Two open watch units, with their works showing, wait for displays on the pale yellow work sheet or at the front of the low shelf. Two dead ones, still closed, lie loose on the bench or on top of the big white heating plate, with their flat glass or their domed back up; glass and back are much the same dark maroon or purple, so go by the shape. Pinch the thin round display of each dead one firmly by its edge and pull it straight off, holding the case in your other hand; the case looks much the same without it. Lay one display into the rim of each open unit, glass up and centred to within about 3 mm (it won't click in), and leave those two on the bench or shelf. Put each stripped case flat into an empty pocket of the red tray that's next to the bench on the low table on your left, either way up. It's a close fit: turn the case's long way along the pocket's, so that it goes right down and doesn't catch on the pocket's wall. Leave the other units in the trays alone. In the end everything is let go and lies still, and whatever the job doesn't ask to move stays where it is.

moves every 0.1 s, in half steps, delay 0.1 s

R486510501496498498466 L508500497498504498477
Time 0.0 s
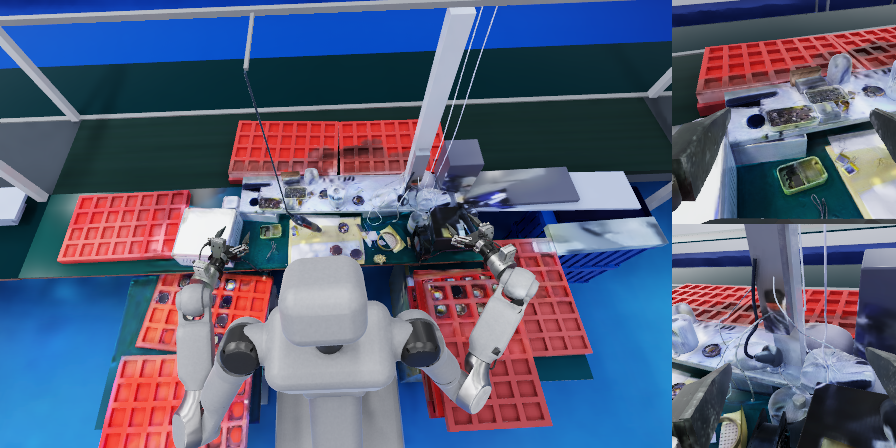C563 R600779394458525587590501543089e590798259 L408778388523529593597503475088e396788234

R474518500490498493466 L516502495496508494477
R454532499485496489474 L523504491495512492483e458462493
R440538500481494485491e536464474 L527504490493516490495e444448492
R442536500483492487500e544458475 L523510489491516491500
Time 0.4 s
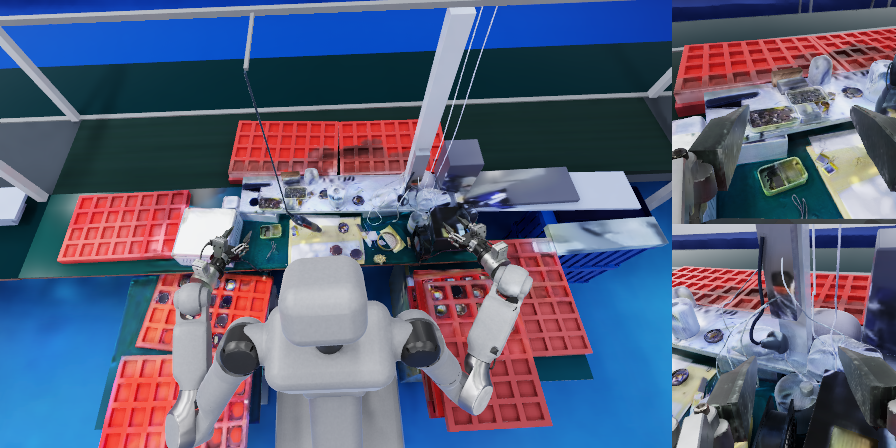C563 R593784395459535584590500544055e593795257 L414778386534531589594495466066e391784234

R440540496481490487500 L523508489491514489500
R438544498479492485500 L527506490491516489500e454452501
R432542500479492485500e610368469 L529502490493518490500e444440502
R454540493483492487500e584392479 L512510493494510496500
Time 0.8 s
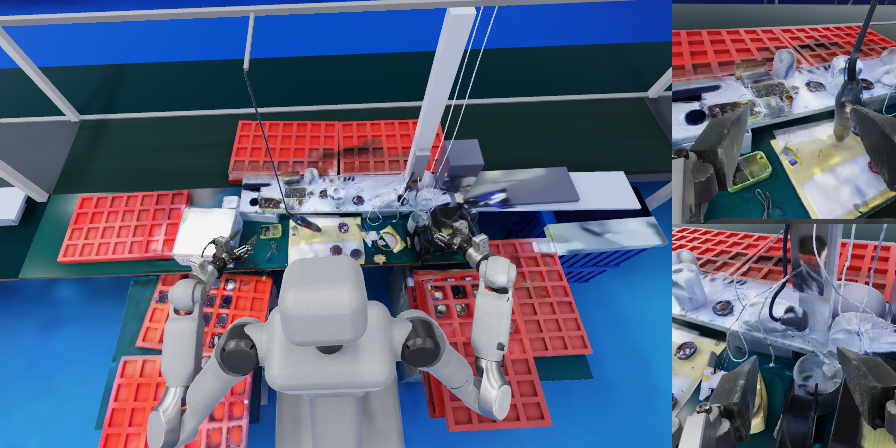C563 R581790395459548578588499547055e604782254 L420778384547532582588485455066e383776235

R457544489483492487500 L517510491495510492500
R446544496481494487500 L533506488491518487500e457452511
R438542494481492487500e579376541 L531506490491518487500e447440517
R438548492479490485500e574372561 L529512488491518489500
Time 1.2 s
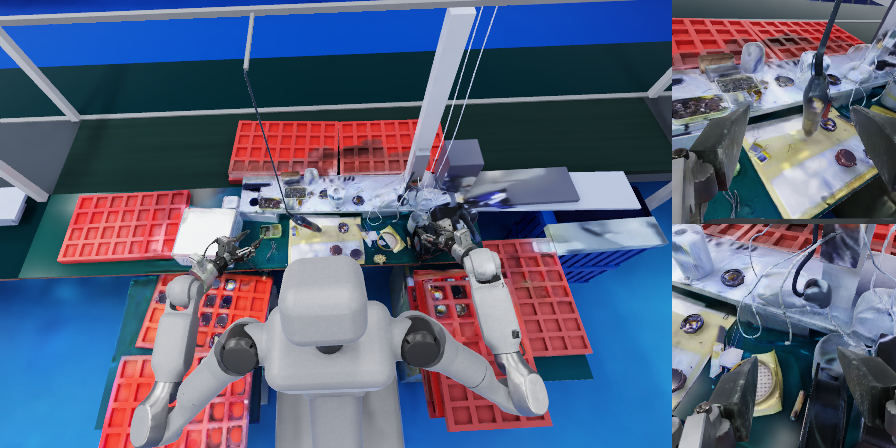C563 R572798395461560570587497550055e620761257 L426779382558532575581477446066e375769237

R438552492477490482500 L531510486489520487500
R440544492479490485500 L531506490491518487500
R440542494479490485500e537402603 L529506490491516487500e462454530
R440546496479492483500 L535506488491518487500e456446533
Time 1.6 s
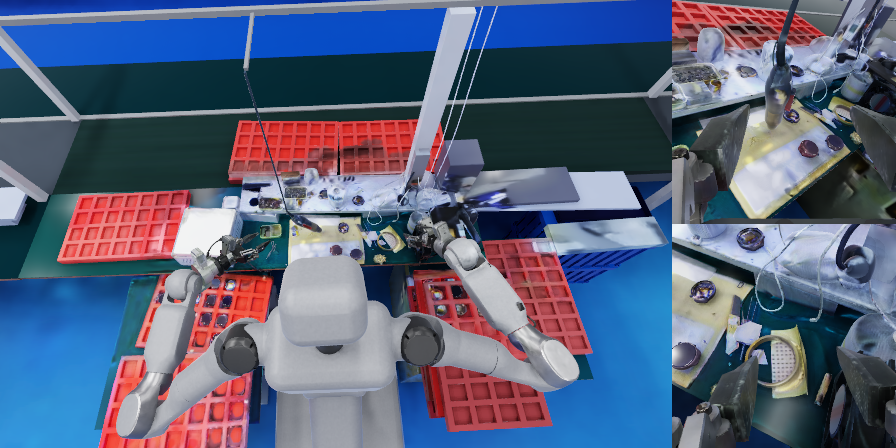C563 R561806394465573559584497554055e630740274 L433779379571529564570465438066e368762243

R442542494481492485500 L531514488491518491500
R442544492481490487500 L531512488491518487500
R442544494479490485500 L535506488491520485500
R450540495481492485500 L529508490491518489500e469462546
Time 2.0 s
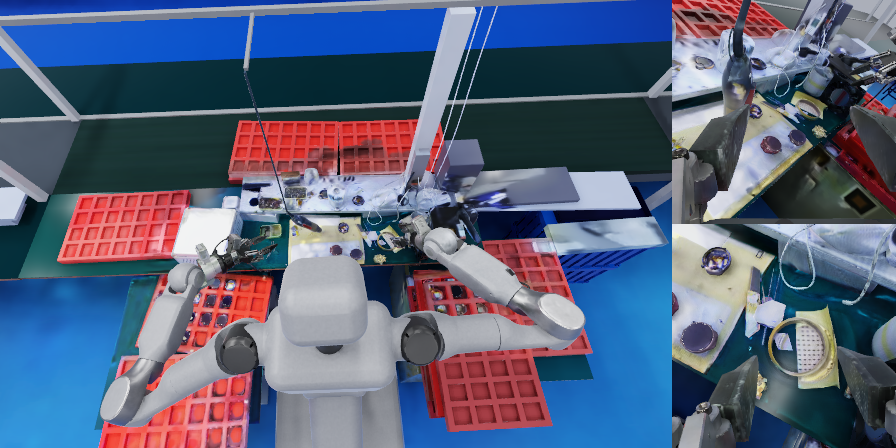C563 R550814393470584546582498558055e630723298 L441780376582526550556455431066e361754251

R448540497483492485500 L529508490491518489500e469456552
R444544496481492483500 L535508486489520487500
R450536499483490485500e426416627 L531510490491518489500
R448536499483490487500e410416624 L531510490491518489500
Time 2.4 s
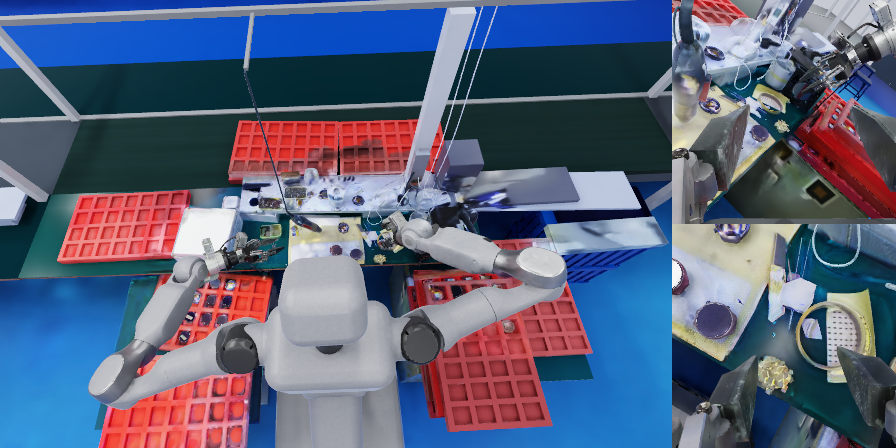C563 R538821392476591533579499562055e620709323 L448780374591521537542446427066e355740265

R454540499481492483500 L535510486489520485500
R458534501485494483500 L527512488491518489500
R452536499483494485500e394462593 L525524484488520493500e518634495
R446538496481492487500e378460592 L537526480487522491500e530764436
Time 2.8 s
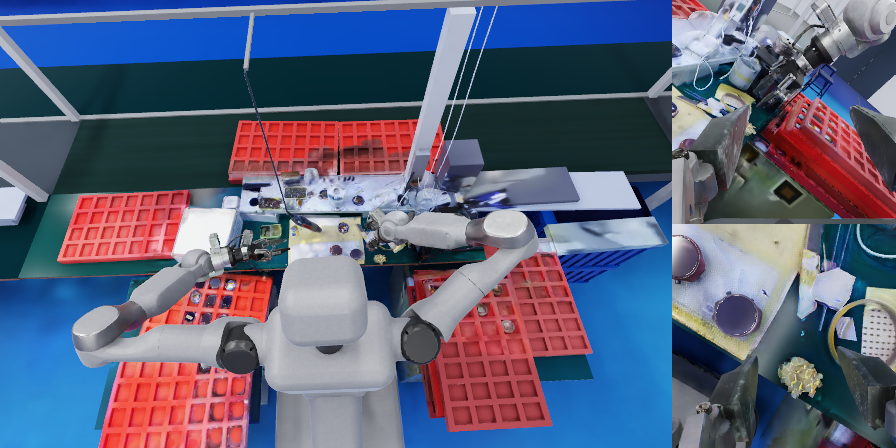C563 R529828391484597519577500564055e602699344 L455781371596515523527439425066e352722285

R458534501485492485500 L531510486489518485500e534792410
R466530500487494487500 L529504490491518485500e542788417
R466524500489494491500e409482544 L527504490489518485500e547780421
R468520502490496493500e410474534 L525504492491516485500e549768423
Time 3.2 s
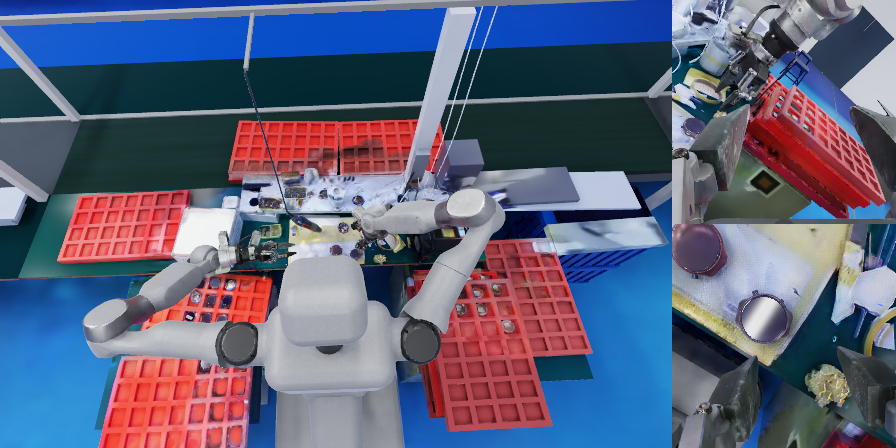C563 R521834390491599507574502567055e584695356 L460782368599509512515434427066e352729290

R484516505495496492500 L518504497493512490500e551750421
R488512503496498494500 L510506499496506494500e550730411
R490510497e441478510 L504502500e546716403
R488508499496498498500e433472510 L506504498498502498500e544714403
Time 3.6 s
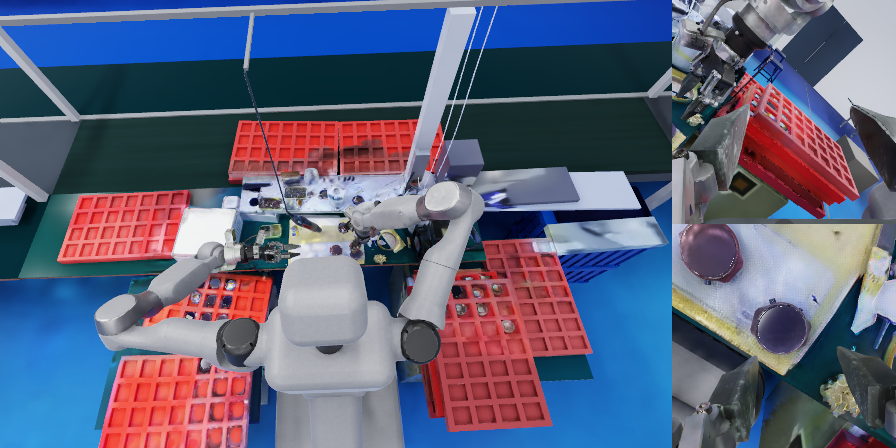C563 R517837390494600504573502568055e572692361 L463782368600504506507431428066e352736295

R498506504496496494500 L506502498496504498500e546714405
R494508506496498494500 L508504497496504498500e546714405
R488510499 L506504498498504498500e544712405
R486508497496498498500e459494507 L506502498e544710403
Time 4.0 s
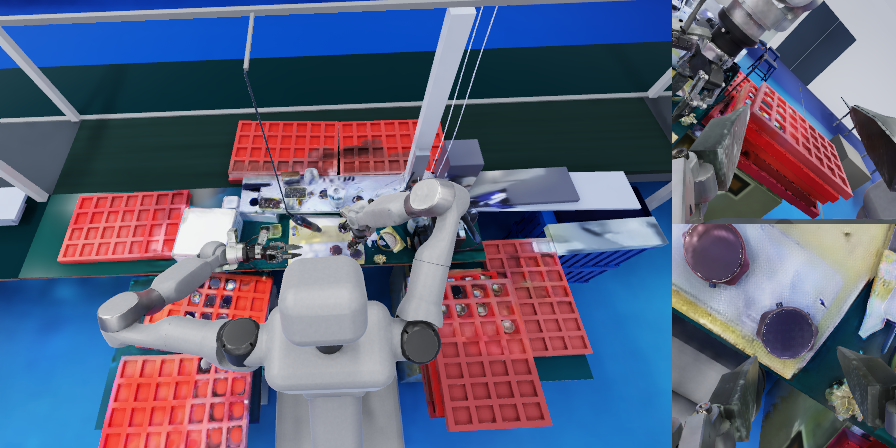C563 R516838390497600501573501569055e563690362 L465782367600502502503430429066e353736297

R492504497e466492504 Le543708397
R502502506 Le541706394
Le541706394
Le541706394
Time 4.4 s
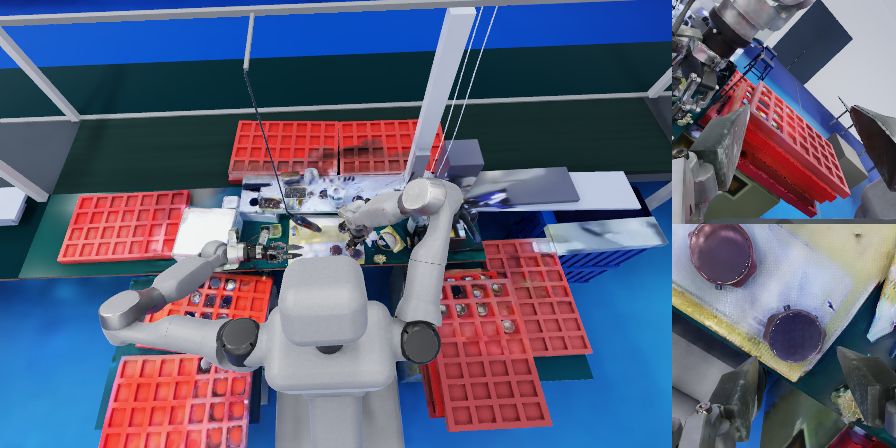C563 R515838390498600500572502569055e560690363 L465782367600502502503430429066e353737298

Le541706394
Le541706394
Le541706394
Le541706394
Le541706394
R500514498
R500526498
R504524498
R504520500500498500500
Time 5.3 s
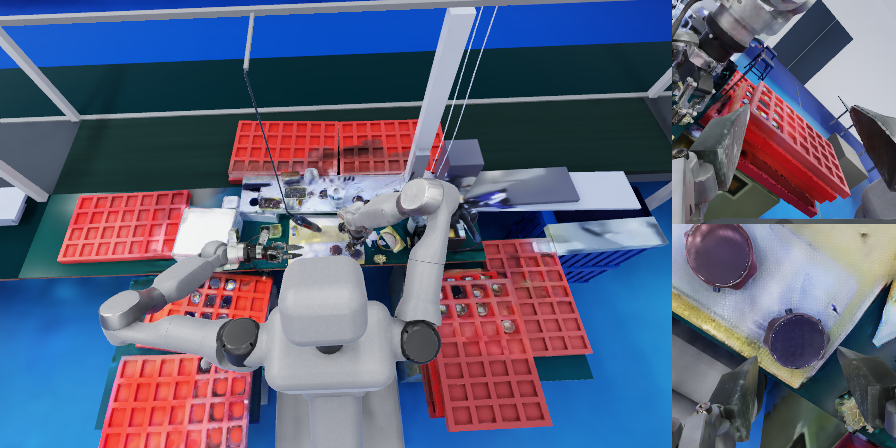C563 R515842390498600500572502569055e559692364 L465782367600502502503430429066e353737298

R502520502
R502518498
R502514498e488506505
R500514500e488506503
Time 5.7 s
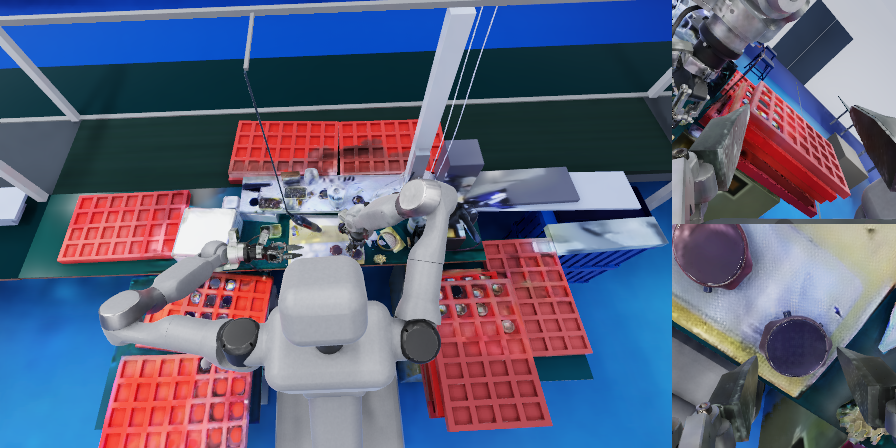C563 R515845390497600500571502570055e558694365 L465782367600502502503430429066e353737298

R502514500500498498500
R502514498
R502510500
R502504500
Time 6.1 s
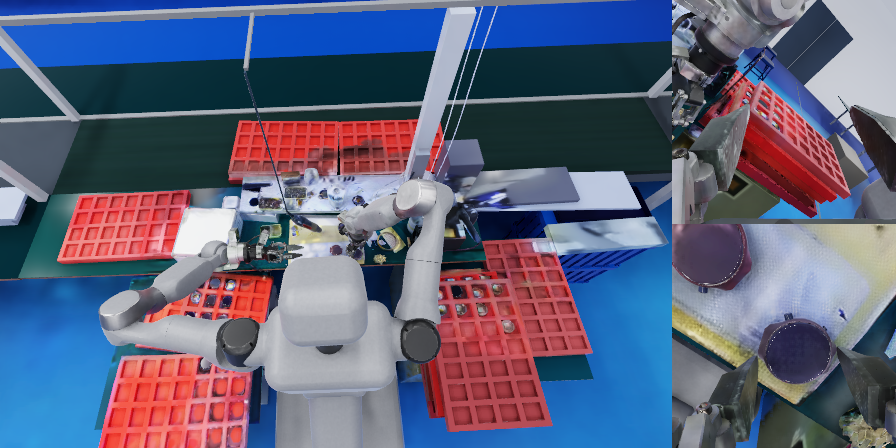C563 R515848390498600500571502571055e557695366 L465782367600502502503430429066e353737298

hold
hold
hold
R500500500500500500473
R500500500500500500473
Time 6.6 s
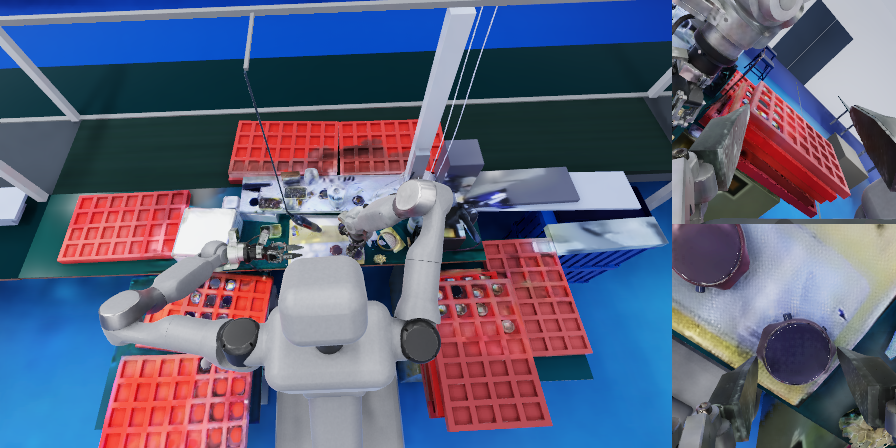C563 R516848390498600500571502571048e557696366 L465782367600502502503430429066e353737298

R500500500500500500481
R502500502500500500484
R502500502500500500484
R500500502500500500484
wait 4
R500500500500500500514
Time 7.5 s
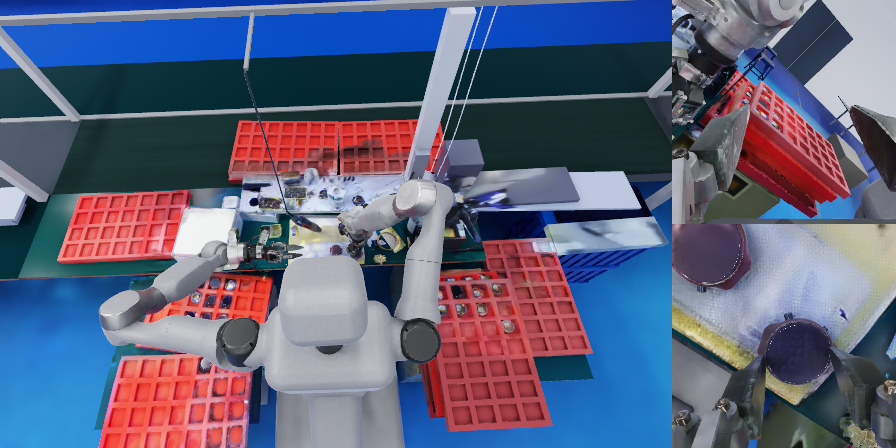C563 R515848390498600499571502571045e557696366 L465782367600502502503430429066e353737298

R500500500500500500507
R500500500500500500505
hold
hold
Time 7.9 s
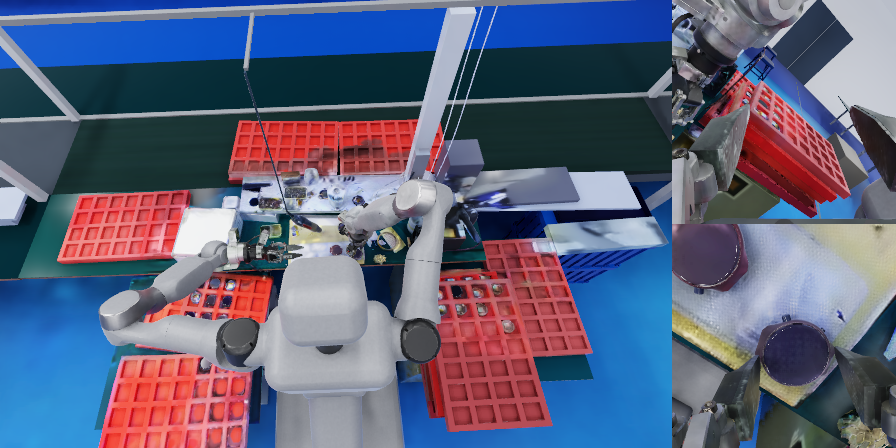C563 R516848390498600500571502571052e557696366 L465782367600502502503430429066e353737298

hold
hold
R500498498
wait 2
R500498500500500500476
R500498500500500500476
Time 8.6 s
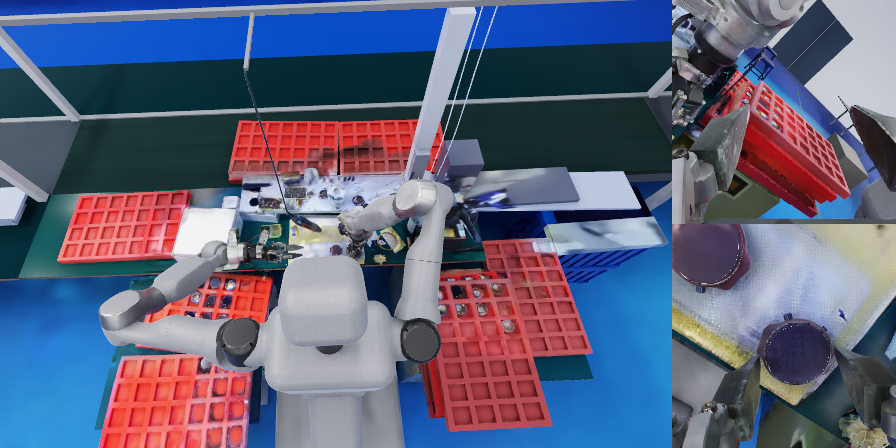C563 R515848390498600500571502571046e557696366 L465782367600502502503430429066e353737298

R500500500500500500483
R500500500500500500486
R500500500500500500486
R500500500500500500486
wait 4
R500490500
R500480500
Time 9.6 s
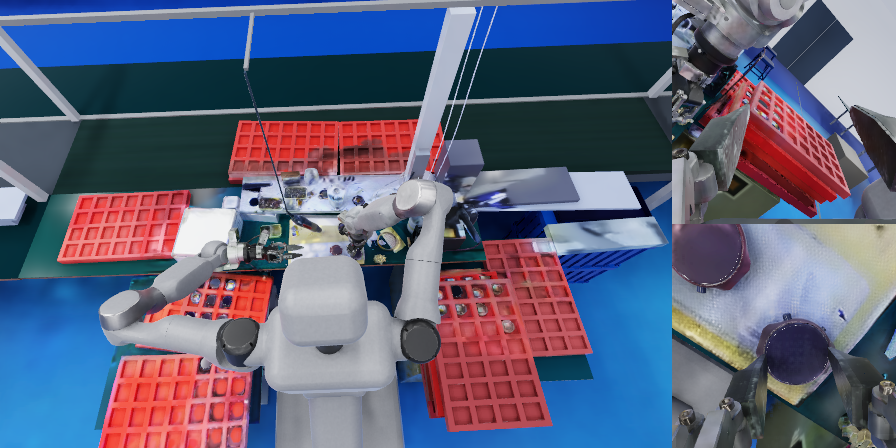C563 R516847390498600499571502571043e557694365 L465782367600502502503430429066e353737298

R492462499501498508490
R486450495503498514490
R480446493506496524490
R471446486508494533490
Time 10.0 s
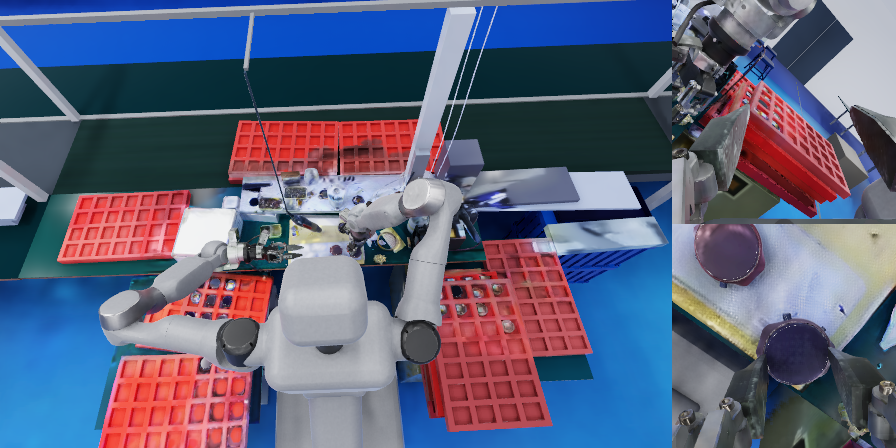C563 R513839389489599502568507573043e564690362 L465782367600502502503430429066e353737298

R471446480506494534490
R469446478506494536490e573478459
R471448480508494539490e575486459
R475450478508494537490
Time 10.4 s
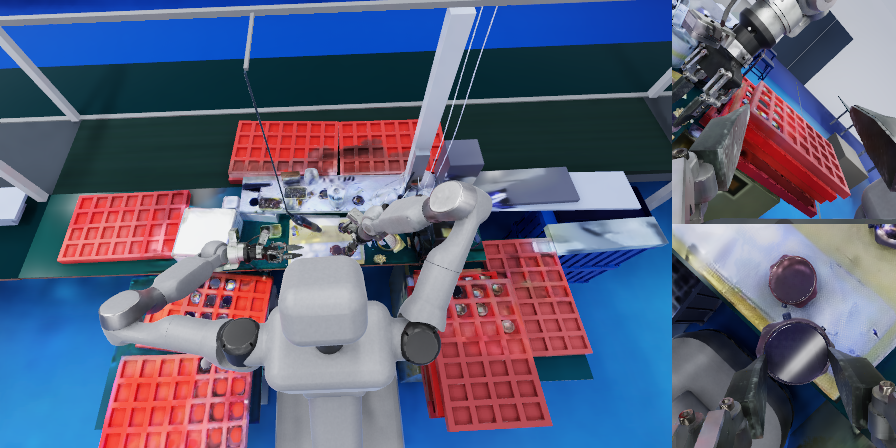C563 R506829385463593505559520578043e579686354 L465782367600502502503430429066e353737298

R475450478506494536490
R471450480506494536490
R473450482508494537490
R473450480508494537490
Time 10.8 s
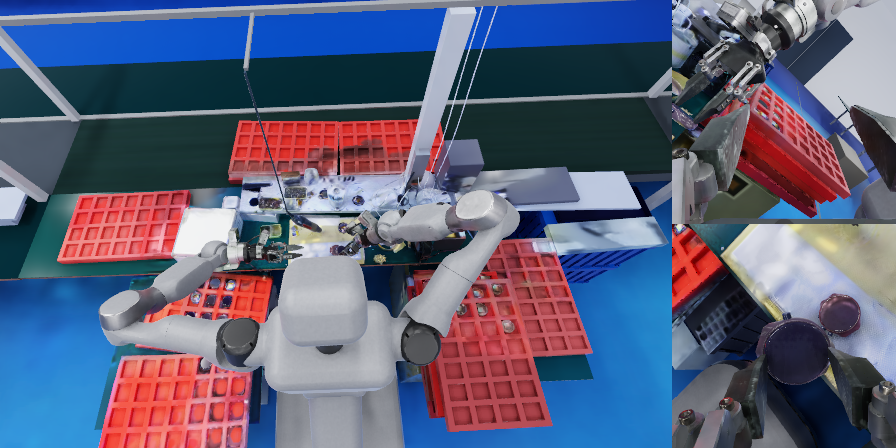C563 R500819380439579506548530583043e593688347 L465782367600502502503430429066e353737298

R473452480506494536490
R473452482506494536490e562544468
R473452482506494536490e558548470
R469448482506494538490
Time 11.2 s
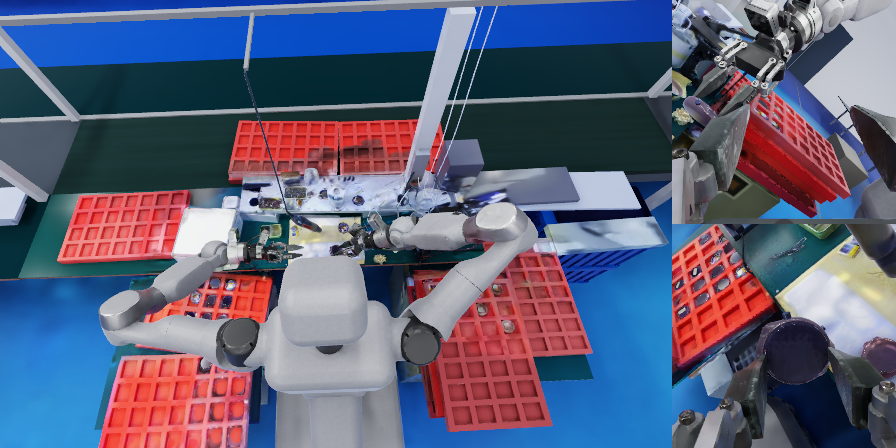C563 R494809376420560506534537587043e604695341 L465782367600502502503430429066e353737298

R469450480506494536490
R471454482506494536490
R471452482508492537490
R473454484508494537490
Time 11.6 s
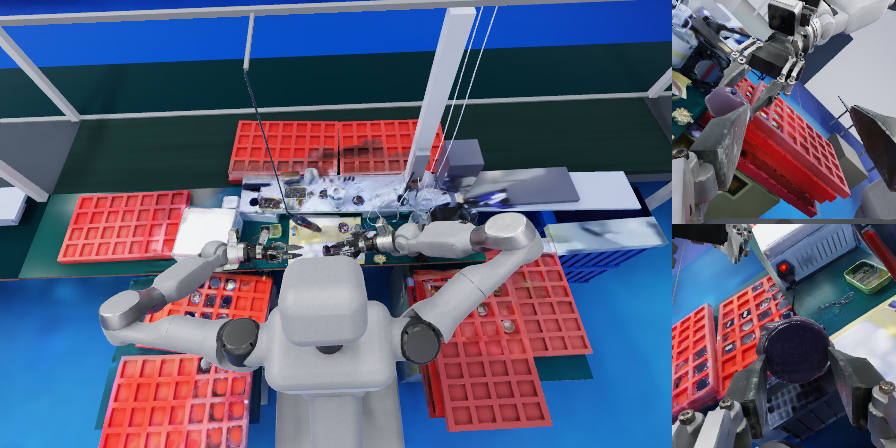C563 R487798372407536502518539590043e610703339 L465782367600502502503430429066e353737298

R473452484506494536490
R473454482506492536490
R475456484506494534490
R475462484504494530490e508560507
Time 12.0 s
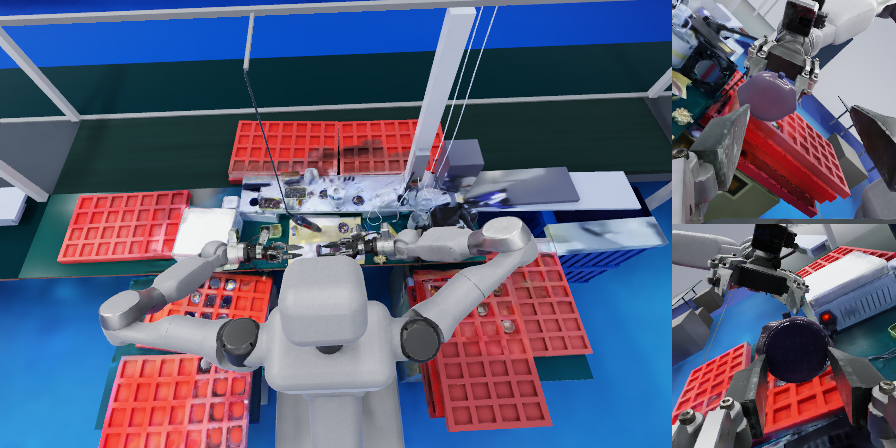C563 R481788368401510498502537593043e611712340 L465782367600502502503430429066e353737298

R481472489505494522490e508554501
R488478497503498518490
R496490502501500508490
hold
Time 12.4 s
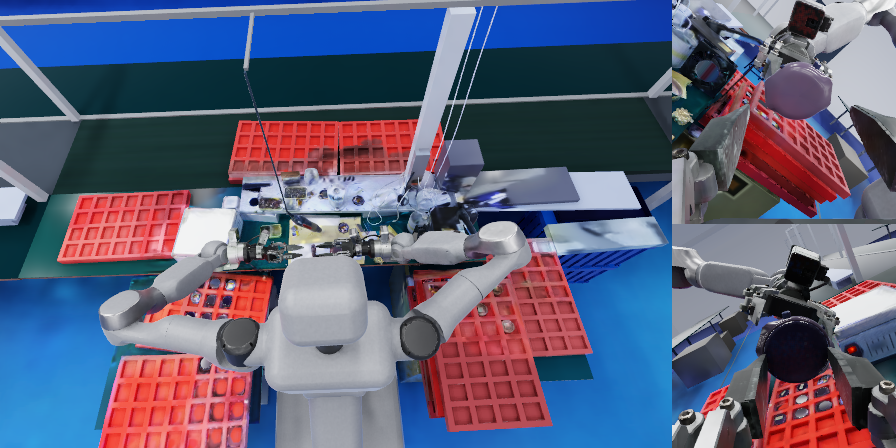C563 R478784366400499495495535593043e612719341 L465782367600502502503430429066e353737298

hold
hold
L512500501498498500500
L524500500498496500500
L524498494
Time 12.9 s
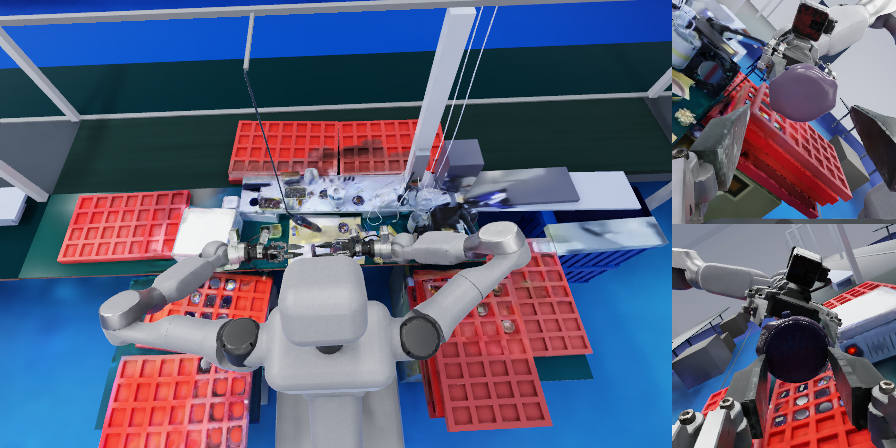C563 R478784366400499495495535594043e612720341 L467783368600502504505429430066e353736298

L520498493500498500500
L518498497e501480512
L516496495498498500500e501474514
L514498497
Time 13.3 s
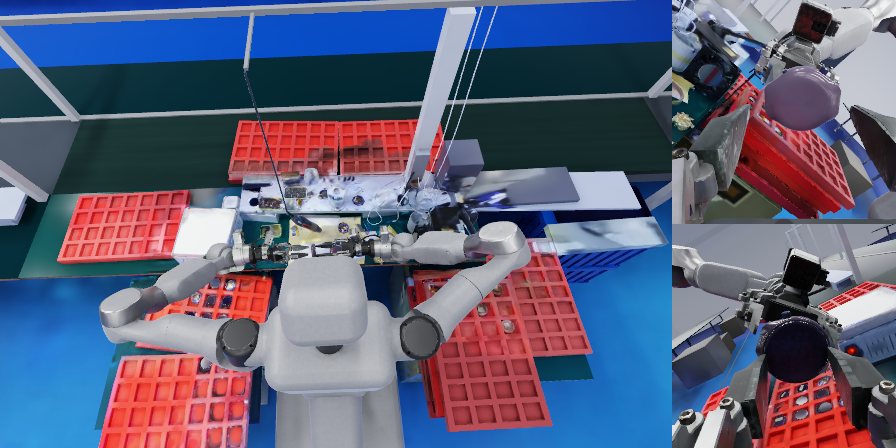C563 R478784366400499495495535594043e612719341 L471783368600502506506429430066e353735299

L514498497500498502500
L516498497
L514496497500498500500e501482510
L508498497e501482512
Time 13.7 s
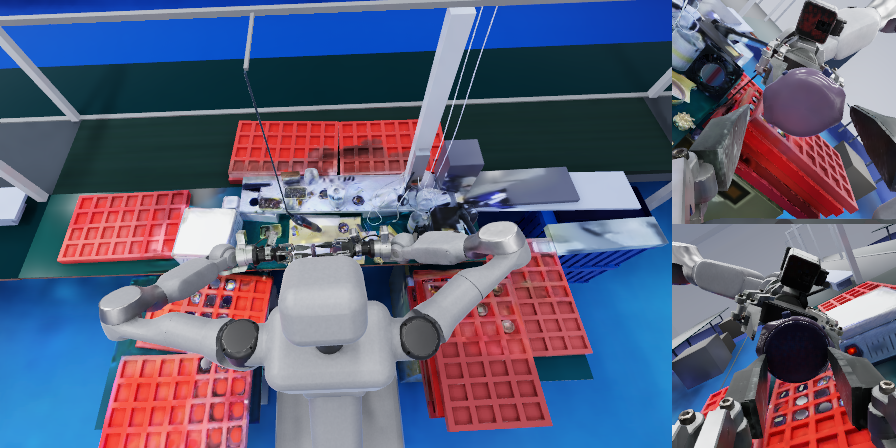C563 R478784366400499495495535594043e612719341 L473783368600503508508428431066e353733301

L502498494
L500498498500500500463
L502496500500500500463
L502498498500500500473
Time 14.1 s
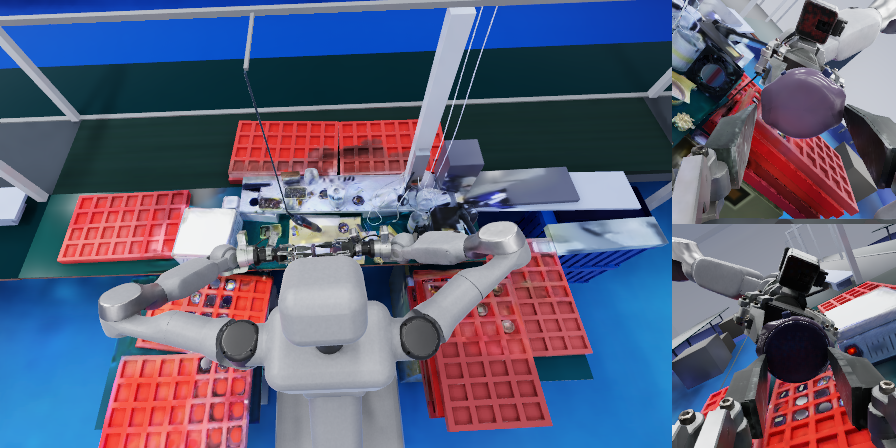C563 R478784366400499496495535594043e612719341 L474783367600504508508428431053e354731302

L500498498500500498477
L500498498500500498477
L500500500500500500477
hold
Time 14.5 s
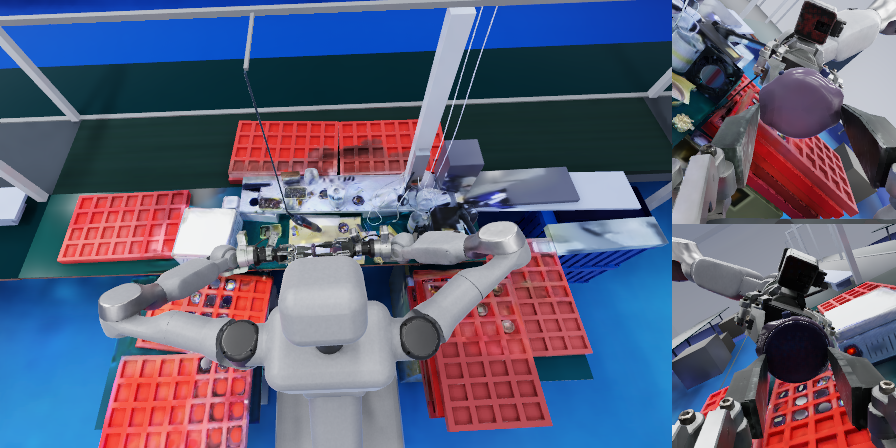C563 R478784366400499495495535594043e612719341 L474782367600503508508428431053e353731302

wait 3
R500500498500500500514
R500500498500500500509
R500500500500500500507
hold
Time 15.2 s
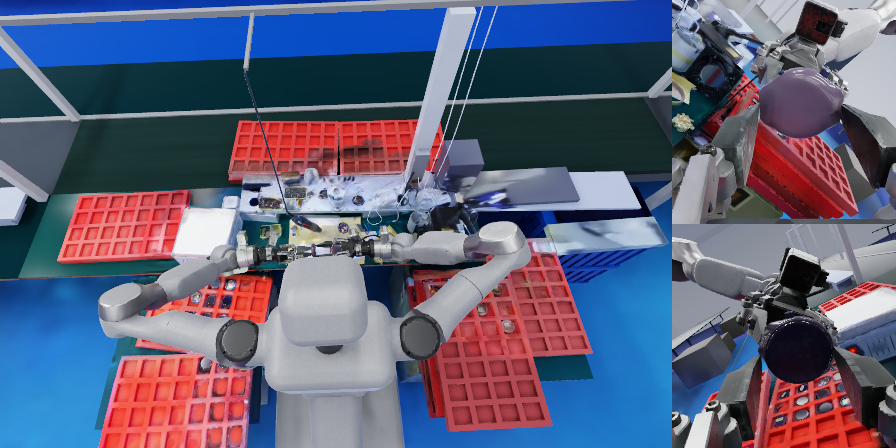C563 R478784366400498495495535594051e611720342 L474782367600503508508428431053e353731302

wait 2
R500500500500496502500
R500500500500490502500
R498502502500492502500
Re502512500
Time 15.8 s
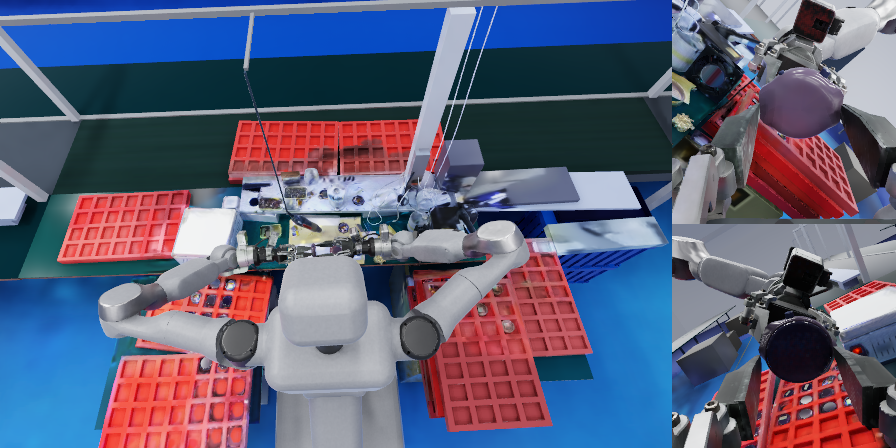C563 R478784366400497491491534593051e611720342 L474782367600503508508428431053e353731302

Re504512496
hold
hold
hold
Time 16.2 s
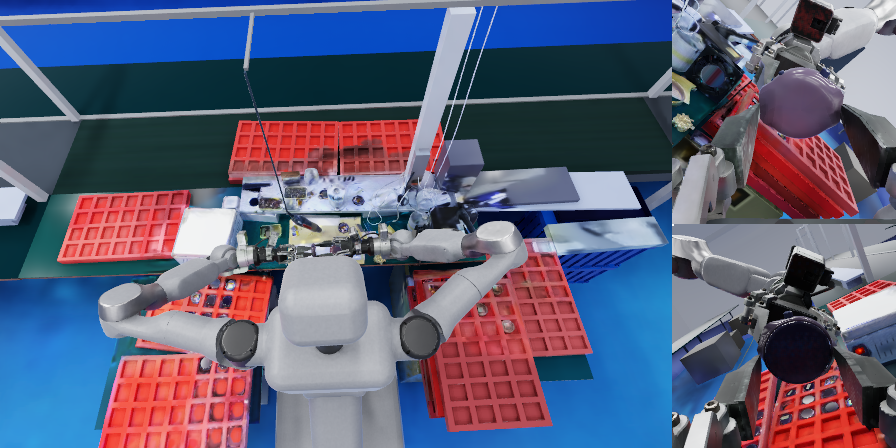C563 R478784366400497491490535593051e611721343 L474782367600503508508428431053e353731302

hold
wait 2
Re507508492
R500500500500500500477e507506492
R500498502500500500477
